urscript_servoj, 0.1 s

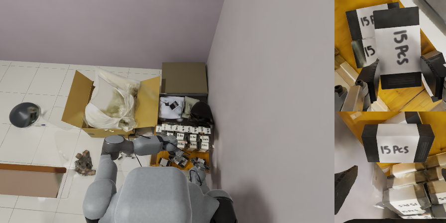R joints -92 87 27 103 -145 34 -39, 281 -269 93, 44 -23 -87, 47 88 0, 99. L joints 11 -80 72 -73 9 24 54, 304 -77 93, -11 -12 -99, -76 66 0, 45. Camera 47 -34 1469, 43 2 -90, 1 -100 -1
servoj([-1.5990, 1.5238, 0.4749, 1.7917, -2.5231, 0.5968, -0.6815]) # right
rq_move(3) # right
servoj([0.1992, -1.3888, 1.2598, -1.2767, 0.1510, 0.4192, 0.9449]) # left
rq_move(140) # left

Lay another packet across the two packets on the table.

rq_move(0) # right
servoj([0.2204, -1.4074, 1.2501, -1.2580, 0.1421, 0.4480, 0.9348]) # left
rq_move(178) # left
